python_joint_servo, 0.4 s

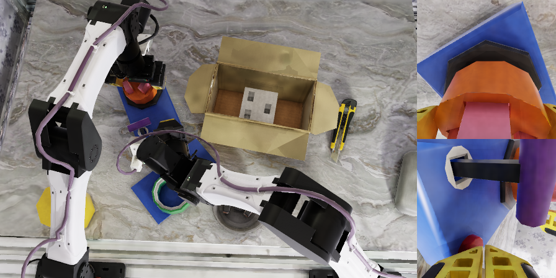R joints 62 125 78 7 38 -62, 347 124 72, 83 25 -50, 49 11 86, 0. L joints -14 137 130 -84 0 -9, 448 201 93, -2 0 -100, -5 -100 0, 80. Camera -3 -5 935, 35 3 -94, 4 -100 -2
right.servo_j([1.075, 2.185, 1.368, 0.126, 0.662, -1.079])
right.gripper.move(0.000)
left.servo_j([-0.249, 2.389, 2.272, -1.464, 0.006, -0.161])
left.gripper.move(0.080)

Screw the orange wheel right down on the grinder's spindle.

right.servo_j([1.074, 2.192, 1.368, 0.109, 0.650, -1.080])
left.servo_j([-0.263, 2.379, 2.229, -1.423, -0.010, 0.736])
left.gripper.move(0.039)
